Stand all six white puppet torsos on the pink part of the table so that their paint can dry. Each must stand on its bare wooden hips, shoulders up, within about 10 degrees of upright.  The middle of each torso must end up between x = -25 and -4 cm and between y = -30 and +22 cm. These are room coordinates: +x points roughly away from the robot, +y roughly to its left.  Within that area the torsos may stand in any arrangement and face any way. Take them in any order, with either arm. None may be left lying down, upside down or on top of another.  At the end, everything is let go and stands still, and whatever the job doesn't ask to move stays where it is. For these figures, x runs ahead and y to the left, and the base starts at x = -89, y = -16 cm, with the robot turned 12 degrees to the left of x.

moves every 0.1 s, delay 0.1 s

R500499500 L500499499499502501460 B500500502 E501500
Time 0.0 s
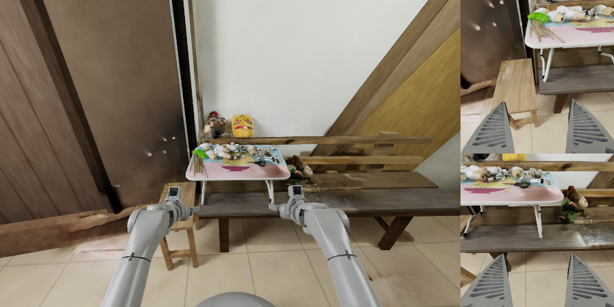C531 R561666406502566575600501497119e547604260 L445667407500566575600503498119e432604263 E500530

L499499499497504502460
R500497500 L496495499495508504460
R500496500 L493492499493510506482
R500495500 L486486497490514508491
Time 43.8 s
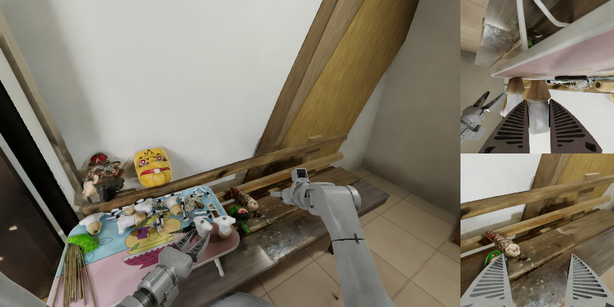C530 R565644405501566575600501498119e552601263 L478644356542522588409504542041e400561290 E500530

hold
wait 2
L499502500
L499504500
L500505500
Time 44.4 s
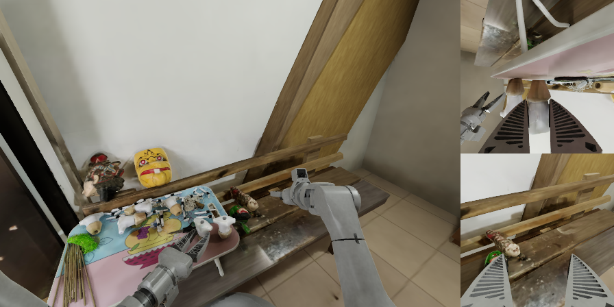C530 R565644405501566575600501498119e552601263 L478644356542522588409503542041e400561291 E500530

L500503500
L500503500
L499503501
L499504501
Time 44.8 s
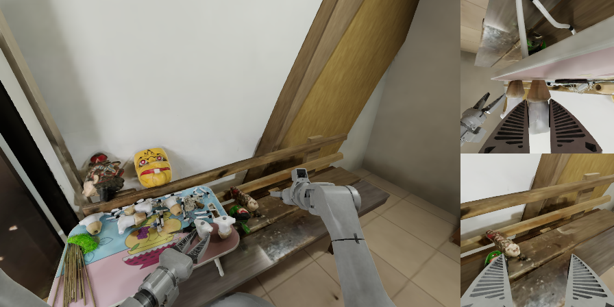C530 R565644405501566575600501498119e552601263 L478646356542522588409503542041e401562290 E500530

L500504500e498504495
L500503499e498504495
L498507497
L499506499
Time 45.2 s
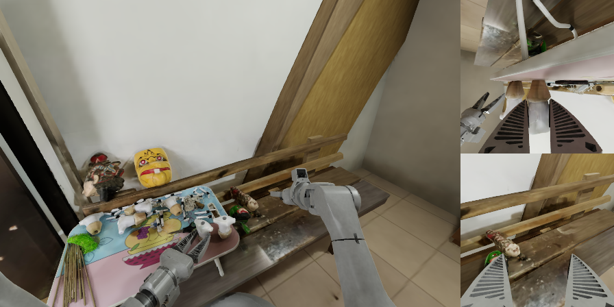C530 R565644405501566575600501498119e552601263 L478646357542521588409504542041e401563290 E500530

L500500500
L500500500
hold
hold
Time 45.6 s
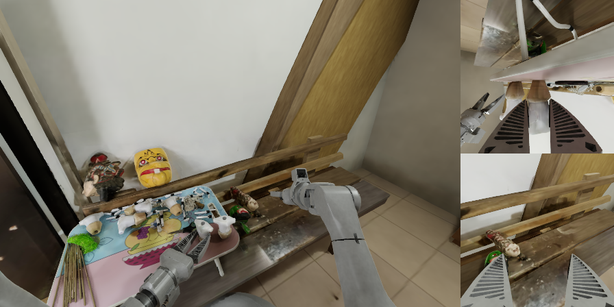C530 R565644405501566575600501498119e552601263 L478646357542521588409504542041e401563290 E500530

L500501500500500500526
L500501500500500500526
L500500500500500500515
hold
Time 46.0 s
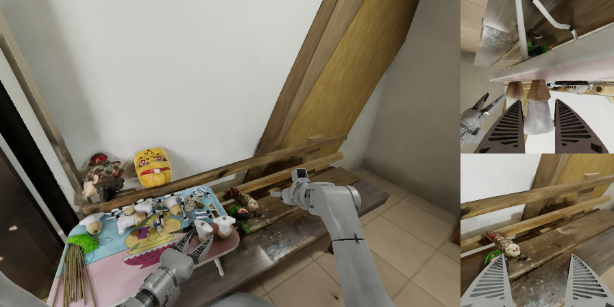C530 R565644405501566575600501498119e552601263 L478646357542521588409504542065e401563290 E500530

hold
hold
L498499495
L495497490
L491494480
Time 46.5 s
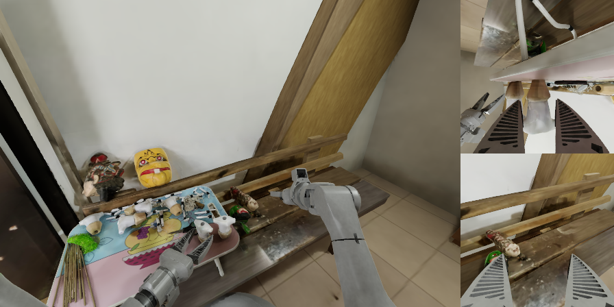C530 R565644405501566575600501498119e552601263 L478646356542521588409504542065e400563289 E500530

L487492474
L481493472497496503500
L477495473493493507500e473479473
L472497489487487511500e473470477
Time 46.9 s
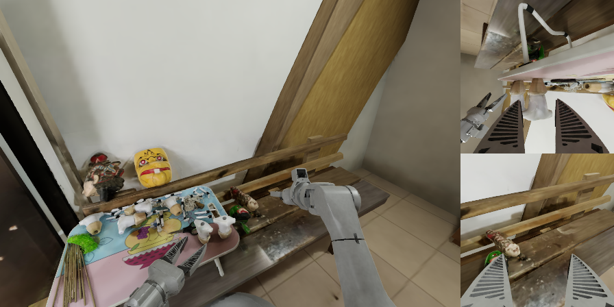C530 R565644405501566575600501498119e552601263 L472644346538525589408502539065e394559284 E500530

L466502502483482513500
L470497512482481510495
L474495515482481507495
L480492518484482504493
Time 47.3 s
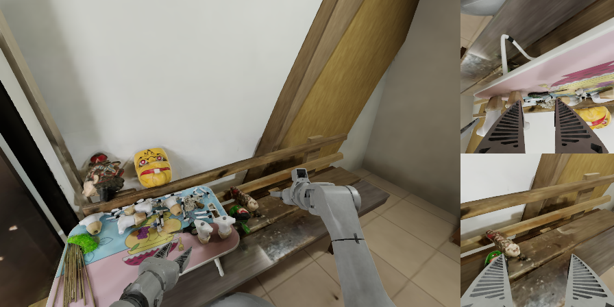C530 R565644405501566575600501498119e552601263 L457647346506556583401494511060e387547281 E500530

L484492518485484501493
L487493517486486499493
L487492518486487498493
L487492518486488497493
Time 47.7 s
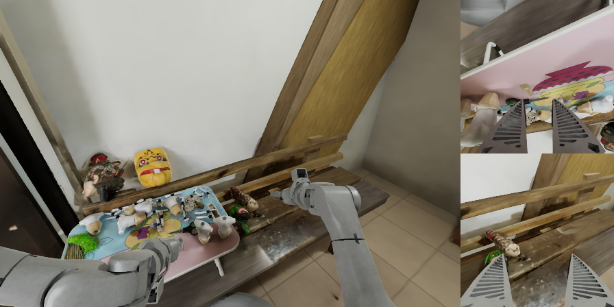C530 R565644405501566575600501498119e552601263 L450648350490573568401494492050e388538286 E500530

L487490519487489496493
L485492521487490496493
L483492522486490495493
L481492524484489493493
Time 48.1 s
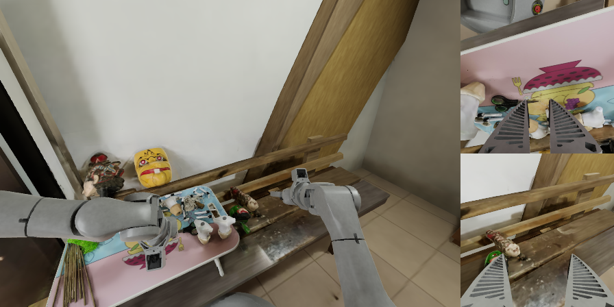C530 R565644406501566575600501498119e552601263 L444647355485589543403497475037e390525291 E500530

L479491526483489493493e510467513
L479492528483490492494e515471519
L479490532484491492500
L483494526487494494500
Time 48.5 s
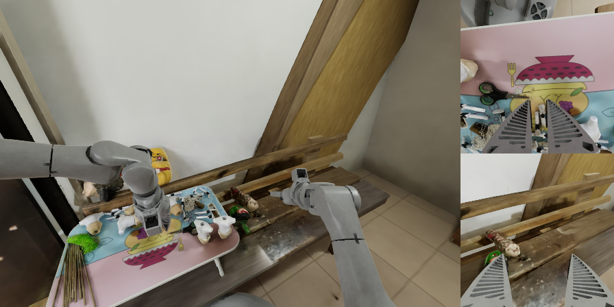C530 R565644406501566575600501498119e552601263 L437646362492598518408499462029e393516295 E500530

L487499519490496495500
L493503510492497496500
L495506505493498497500
L498505503496499498500
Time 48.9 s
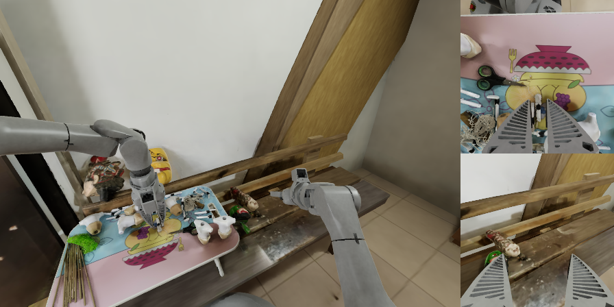C530 R565644406501566575600501498119e552601263 L433646368498600504410500456028e400514303 E500530

L498503502498500499500
Le506497505
Le505496504
L501497503
